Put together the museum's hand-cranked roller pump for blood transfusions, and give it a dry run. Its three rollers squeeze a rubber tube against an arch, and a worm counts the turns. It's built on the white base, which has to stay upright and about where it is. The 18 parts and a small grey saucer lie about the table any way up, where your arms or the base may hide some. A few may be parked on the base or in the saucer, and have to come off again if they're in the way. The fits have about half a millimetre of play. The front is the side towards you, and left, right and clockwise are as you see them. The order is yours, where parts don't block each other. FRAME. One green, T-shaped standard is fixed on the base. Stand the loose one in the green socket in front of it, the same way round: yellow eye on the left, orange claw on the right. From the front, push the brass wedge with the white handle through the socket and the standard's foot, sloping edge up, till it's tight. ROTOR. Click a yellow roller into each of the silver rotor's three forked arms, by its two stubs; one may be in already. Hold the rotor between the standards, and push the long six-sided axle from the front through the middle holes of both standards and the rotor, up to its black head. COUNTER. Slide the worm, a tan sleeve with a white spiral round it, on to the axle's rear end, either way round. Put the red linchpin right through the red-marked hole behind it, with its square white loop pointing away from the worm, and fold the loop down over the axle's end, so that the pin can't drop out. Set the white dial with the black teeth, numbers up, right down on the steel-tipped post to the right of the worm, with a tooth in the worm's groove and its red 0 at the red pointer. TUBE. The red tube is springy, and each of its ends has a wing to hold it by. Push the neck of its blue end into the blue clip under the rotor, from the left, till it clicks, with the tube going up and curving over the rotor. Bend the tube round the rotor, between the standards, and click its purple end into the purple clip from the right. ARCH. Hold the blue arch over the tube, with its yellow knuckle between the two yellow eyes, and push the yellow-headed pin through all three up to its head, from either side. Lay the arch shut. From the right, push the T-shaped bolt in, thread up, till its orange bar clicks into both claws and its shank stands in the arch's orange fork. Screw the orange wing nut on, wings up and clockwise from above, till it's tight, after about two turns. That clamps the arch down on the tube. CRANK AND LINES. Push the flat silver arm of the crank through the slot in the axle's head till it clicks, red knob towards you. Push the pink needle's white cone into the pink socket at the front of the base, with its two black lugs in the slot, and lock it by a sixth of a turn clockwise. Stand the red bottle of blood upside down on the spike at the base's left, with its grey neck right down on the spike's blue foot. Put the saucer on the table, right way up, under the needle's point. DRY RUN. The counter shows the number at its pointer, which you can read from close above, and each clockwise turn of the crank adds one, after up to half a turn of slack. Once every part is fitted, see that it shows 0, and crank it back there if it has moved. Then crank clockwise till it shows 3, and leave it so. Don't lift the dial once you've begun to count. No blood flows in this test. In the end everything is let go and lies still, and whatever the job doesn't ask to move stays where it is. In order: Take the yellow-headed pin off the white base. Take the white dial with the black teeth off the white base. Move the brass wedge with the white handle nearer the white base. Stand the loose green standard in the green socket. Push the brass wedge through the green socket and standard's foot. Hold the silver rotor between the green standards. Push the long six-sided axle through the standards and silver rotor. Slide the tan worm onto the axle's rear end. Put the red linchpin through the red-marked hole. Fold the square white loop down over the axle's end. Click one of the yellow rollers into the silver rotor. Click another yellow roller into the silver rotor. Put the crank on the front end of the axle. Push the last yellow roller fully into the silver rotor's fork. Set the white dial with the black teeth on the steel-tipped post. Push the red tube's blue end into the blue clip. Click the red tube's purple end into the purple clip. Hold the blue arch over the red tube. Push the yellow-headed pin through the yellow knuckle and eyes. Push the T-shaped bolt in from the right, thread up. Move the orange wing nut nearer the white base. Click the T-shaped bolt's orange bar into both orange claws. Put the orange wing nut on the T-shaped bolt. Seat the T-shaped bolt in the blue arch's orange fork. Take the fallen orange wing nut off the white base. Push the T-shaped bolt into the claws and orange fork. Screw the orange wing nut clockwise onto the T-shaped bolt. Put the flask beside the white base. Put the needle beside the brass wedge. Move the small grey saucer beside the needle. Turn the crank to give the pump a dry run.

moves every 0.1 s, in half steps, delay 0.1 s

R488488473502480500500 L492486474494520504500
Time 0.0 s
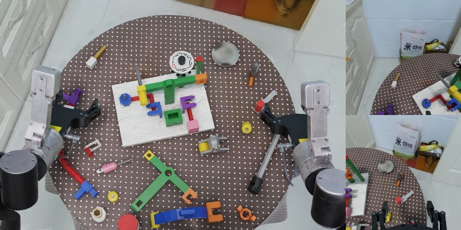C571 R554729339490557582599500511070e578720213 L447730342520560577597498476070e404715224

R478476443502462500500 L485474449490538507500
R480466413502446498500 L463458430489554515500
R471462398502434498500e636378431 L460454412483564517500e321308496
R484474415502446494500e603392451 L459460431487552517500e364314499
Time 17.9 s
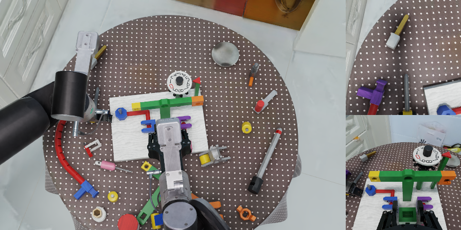C571 R494744331489550586599499513036e553726217 L450765343501598517600500494016e395680279

hold
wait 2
L500500500500498500514
L500500500500498500511
L500500498500500500509
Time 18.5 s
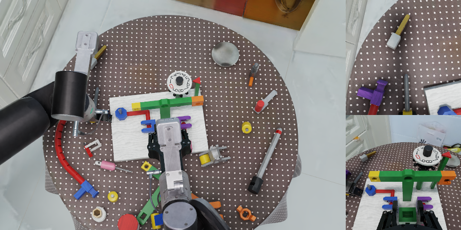C571 R494744331489550586599499513036e553726217 L450766343501598517600500495020e395680279

hold
hold
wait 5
R497514520 L500472496
R495526542 L499444492
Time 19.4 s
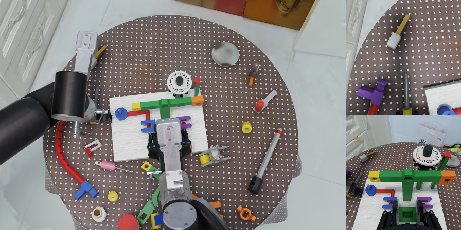C571 R494744332489550586599499513036e553726217 L450765342501599517600500494025e395679279

R498516534 L500452502
R498508528502502502500 L498456506
R496512526e510498535 L498454502
R496514526e515498541 L498450506
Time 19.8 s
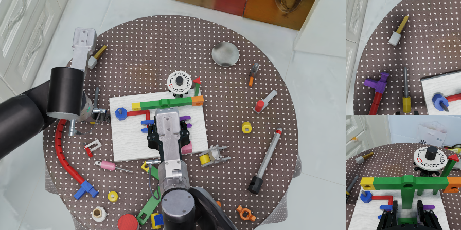C571 R493748338490550586599500512036e552726222 L449757340501599516600500494025e392676278

R501504518 L500468506
R499502512 L497476510
R499504510 L495474512
R497504510 L495472512e494472506
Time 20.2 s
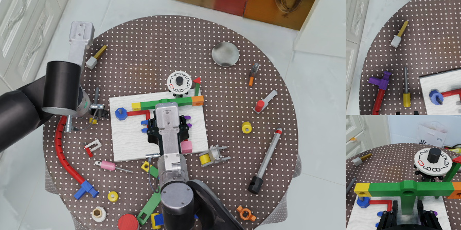C571 R493750341490550586599500512036e554726227 L449751341501599516600500494025e391674278

R497502508e512498523 L497476512e494472506
R497502508e516496525 L495480512
R501500510 L497482510
R499502508 L495482508
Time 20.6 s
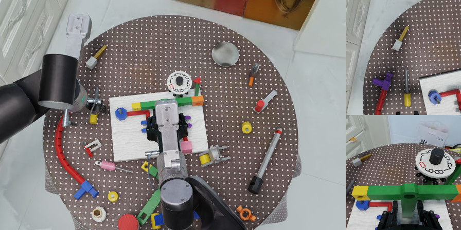C571 R492751343490550586599500512036e556725230 L449748342501599517600500494025e391670279

R498504506 L495482508
R498502504498500500464 L497488508e496482504
R496498502498500500464e505498510 L498492506e498484504
R498496502500500502476e507498508 L496494506
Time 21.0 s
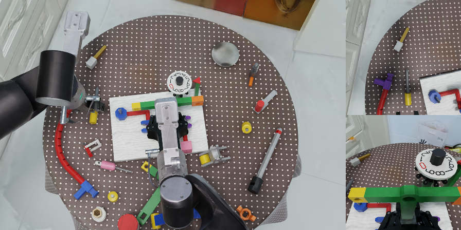C571 R493752344490550586599500511023e556725231 L448746343501599517600500494025e390668280

R498496502502498500479 L498494504
R498496502502500500479 L500496504
R498496502502500500479 L500496504
L500496504
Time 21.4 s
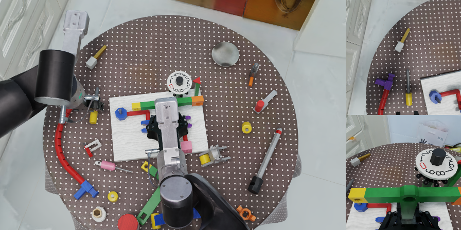C571 R492752344490550586599500512022e556725232 L448746343501599517600500494025e390667280

L500496504
L500496504
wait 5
R500496504
R501496508500498500490
R501496514
R503496520500496500490
R505496522e518494525
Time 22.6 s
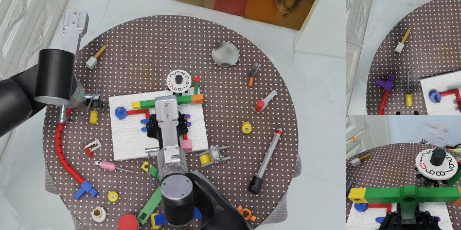C571 R492752345489550586599500513022e557725233 L447745343501599517600500494025e390667280

R508496524502496500490e520492527
R508496524
R510496523502496500490
R510496525
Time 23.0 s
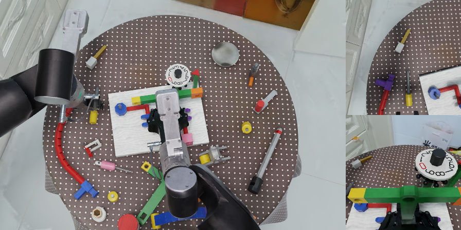C571 R492752348486550585599500517022e559724237 L448745343501598517600500494025e390667280

R512496525502498500490
R511496517
R511496517500500500490
R511496519500498500490
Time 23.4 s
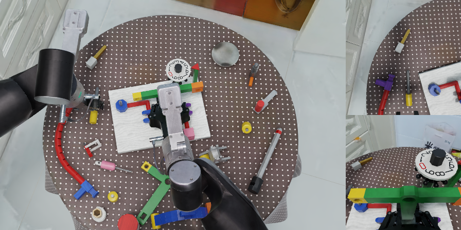C571 R492752351483550585598500519022e561723239 L448745343501598517600500494025e390667280

R511494519e513492519
R511496519
R511494521502500498490
R509496517
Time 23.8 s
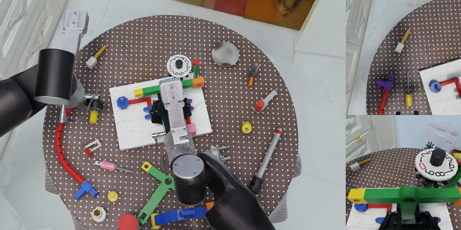C571 R493752353482551584598501520022e562722242 L448745343501598517600500494025e390667280

R509496511
R509496507
R508496505
R508496505
R508496505
R508496505
R508496505
R508496505
R504498504
R500500500
R500500500500500500514
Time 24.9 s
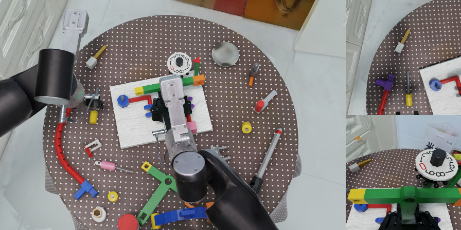C571 R493752354482551584598500521022e562722243 L448745343501598517600500494025e390667280

R502500502500500500513
R502500502500500500511
hold
hold
